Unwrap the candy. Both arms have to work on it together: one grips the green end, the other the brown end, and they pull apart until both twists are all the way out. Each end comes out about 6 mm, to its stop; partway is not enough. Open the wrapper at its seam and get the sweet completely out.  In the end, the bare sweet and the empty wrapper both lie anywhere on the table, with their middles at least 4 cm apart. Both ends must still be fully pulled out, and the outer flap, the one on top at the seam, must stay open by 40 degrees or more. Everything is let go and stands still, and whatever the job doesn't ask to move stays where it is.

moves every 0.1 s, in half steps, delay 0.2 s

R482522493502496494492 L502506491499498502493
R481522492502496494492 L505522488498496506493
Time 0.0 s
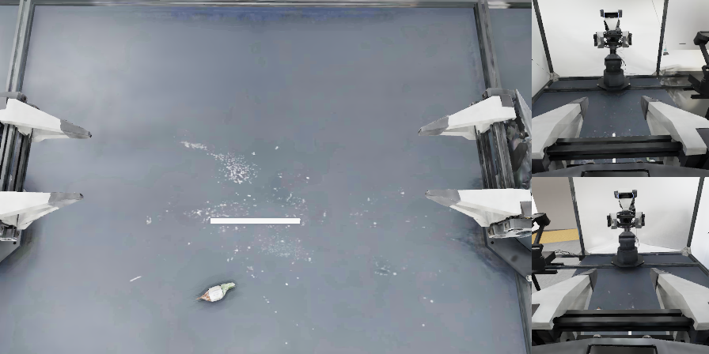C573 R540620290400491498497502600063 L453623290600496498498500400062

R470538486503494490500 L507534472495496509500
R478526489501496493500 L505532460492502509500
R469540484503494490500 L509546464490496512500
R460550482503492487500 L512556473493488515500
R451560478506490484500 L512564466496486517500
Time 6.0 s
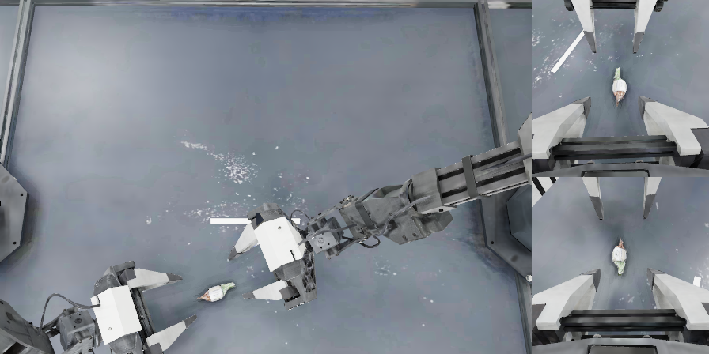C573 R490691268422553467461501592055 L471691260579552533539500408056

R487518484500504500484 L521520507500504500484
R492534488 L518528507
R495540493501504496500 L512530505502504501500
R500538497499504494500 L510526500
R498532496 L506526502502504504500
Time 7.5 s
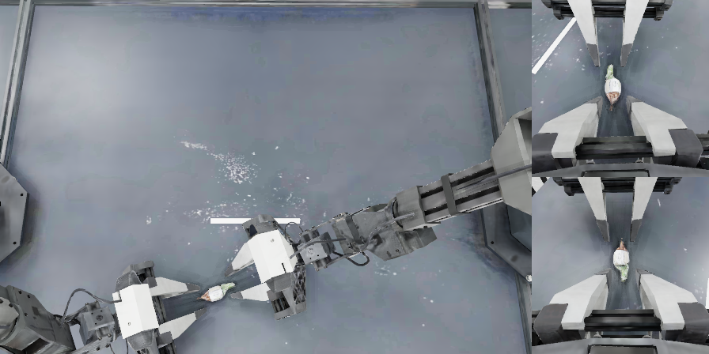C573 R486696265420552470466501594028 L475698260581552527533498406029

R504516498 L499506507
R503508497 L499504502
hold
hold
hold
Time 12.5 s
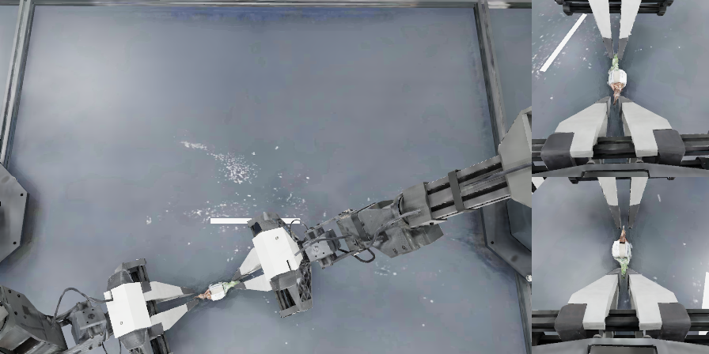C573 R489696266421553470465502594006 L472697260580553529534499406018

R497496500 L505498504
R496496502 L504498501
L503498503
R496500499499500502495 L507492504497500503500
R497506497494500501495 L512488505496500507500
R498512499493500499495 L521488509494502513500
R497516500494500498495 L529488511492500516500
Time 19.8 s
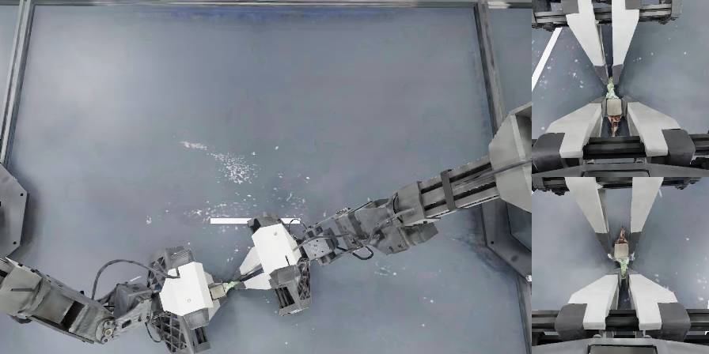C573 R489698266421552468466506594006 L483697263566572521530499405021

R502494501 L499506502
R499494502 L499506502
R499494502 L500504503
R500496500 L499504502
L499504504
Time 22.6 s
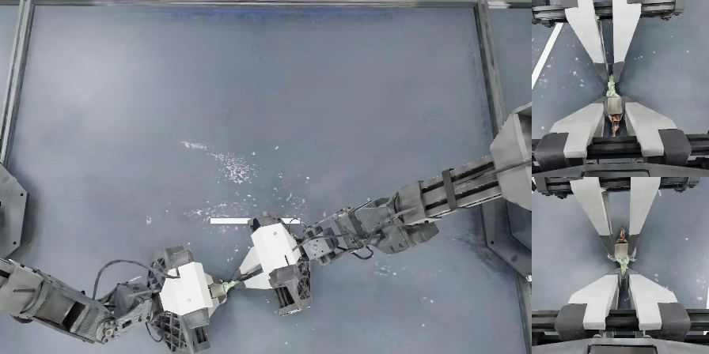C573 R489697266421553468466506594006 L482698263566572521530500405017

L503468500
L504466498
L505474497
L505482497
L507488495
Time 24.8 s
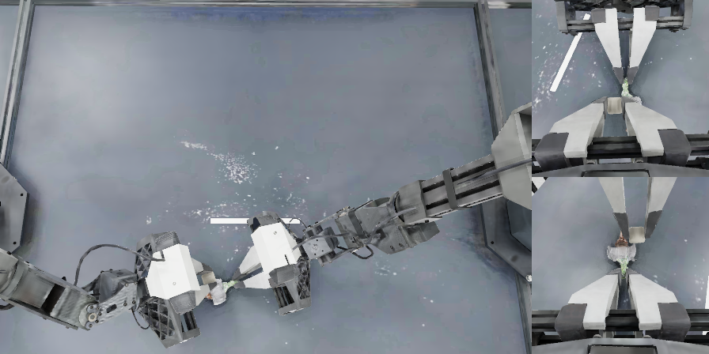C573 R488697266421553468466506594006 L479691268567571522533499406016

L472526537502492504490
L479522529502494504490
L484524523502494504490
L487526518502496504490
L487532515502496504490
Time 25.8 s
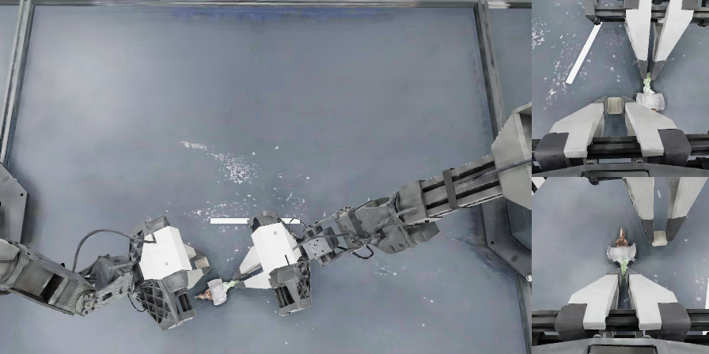C573 R489697266421553468466506594006 L476695273566571525538498407016

L485522511501496506490
L487520513502498507490
L487520510502498507490
L487520510501498506490
L487518510
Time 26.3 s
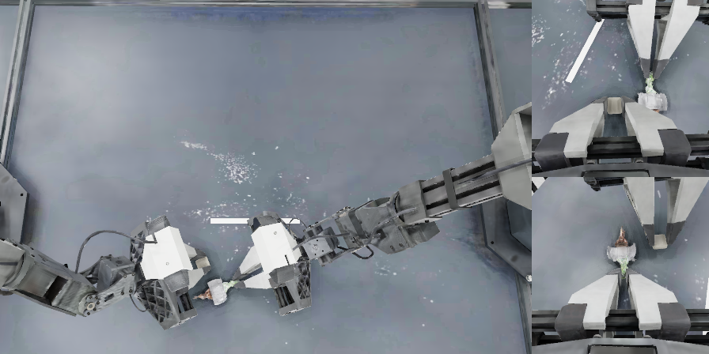C573 R489697266421553468466506594006 L476697274566571526539498408016

L488516511
L492510509
L495506506
hold
hold
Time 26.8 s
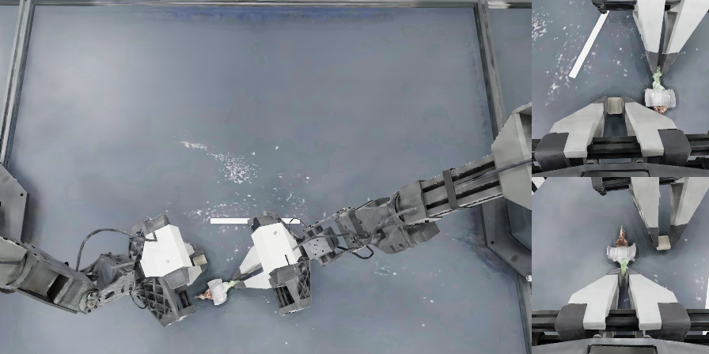C573 R489697266421553468466506594006 L475699275564572527539499408016

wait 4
R500500500498500499521 L502500501501500498517
R498498499497500500521 L502500501501500498517
R502502501498500499516 L500500500502500501513
R500500500
R497498503
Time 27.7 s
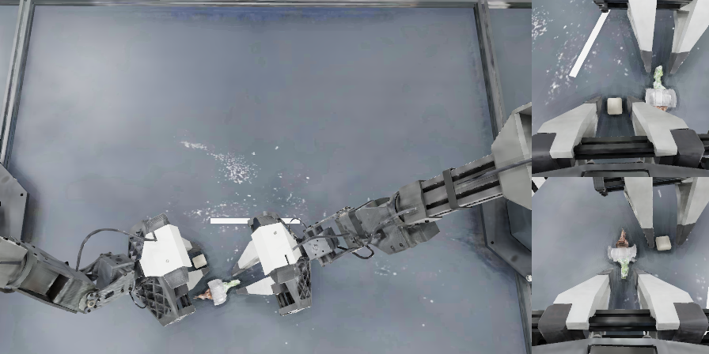C573 R489697266421553468466506594024 L475699275564572527540499408031

R499500504
L503496497
R503486503 L498482496
R509472505 L495468493
R519448511 L486442489
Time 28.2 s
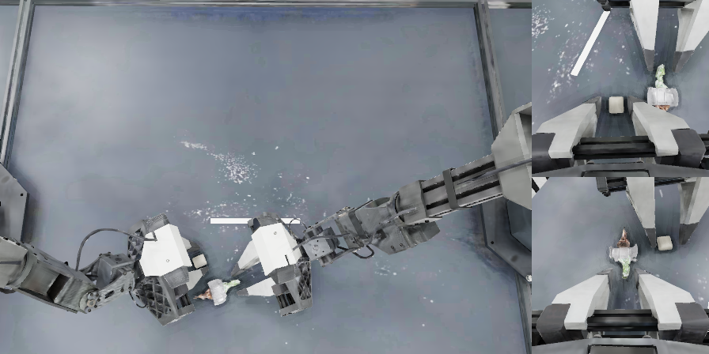C573 R489697266422553467465507594025 L474700276563572528540500408032

R528428516 L477426484
R533426520 L468424482
R537432521 L467430480
R524458518 L476458488
R509476510 L488480493
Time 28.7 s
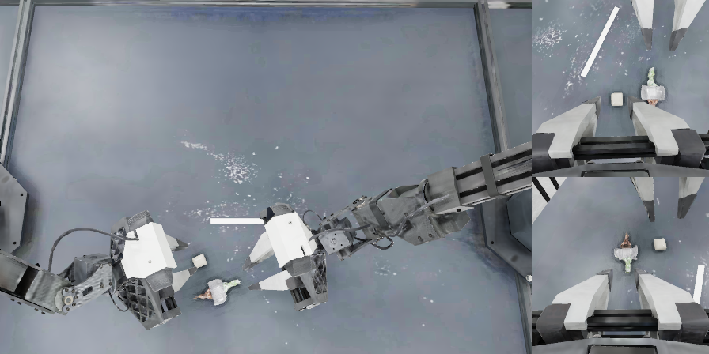C573 R494687267422553467465508594025 L470687274563572528539501408032

R503492505 L494496498
R499490504 L497496497
R499492504 L497498497
R499492504 L498498496
R501494506
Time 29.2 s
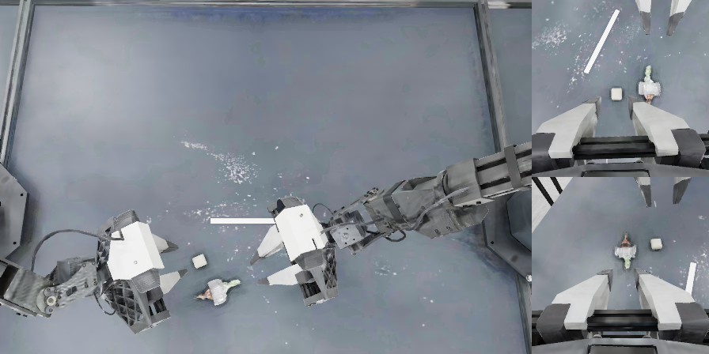C573 R497684268422553467465507594025 L468684273563572528540500409032

R500498503
hold
hold
hold
hold
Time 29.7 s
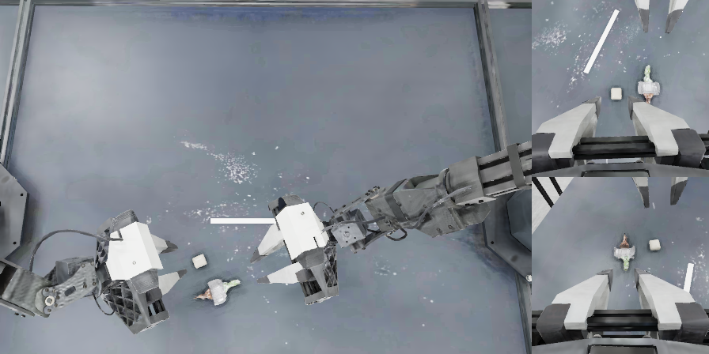C573 R497683269422553467466507594025 L468683273563572528540500408032

hold
hold
hold
hold
hold
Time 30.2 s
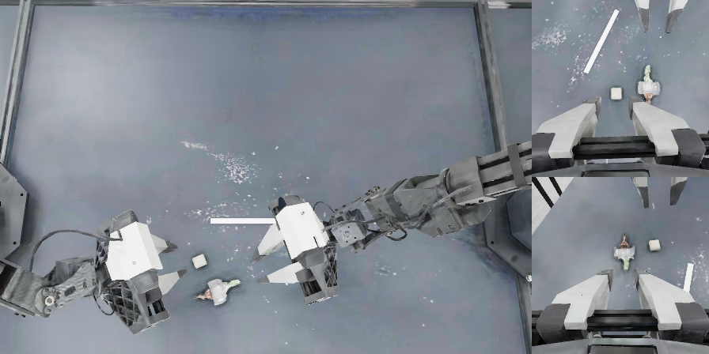C573 R497683269422553467466507594025 L468683273563572528540500408032

hold
hold
hold
hold
hold
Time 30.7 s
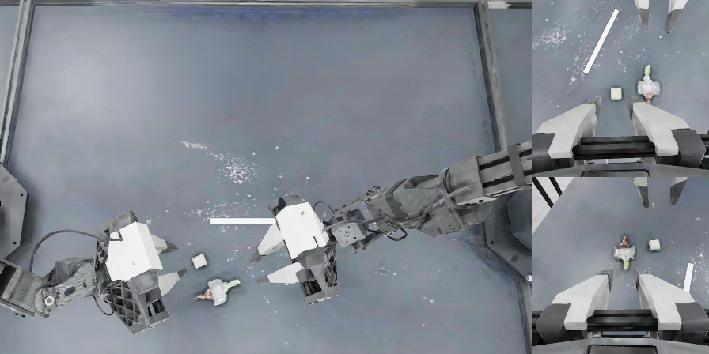C573 R497683269422553467466507594025 L468683273563572527540500408032

done
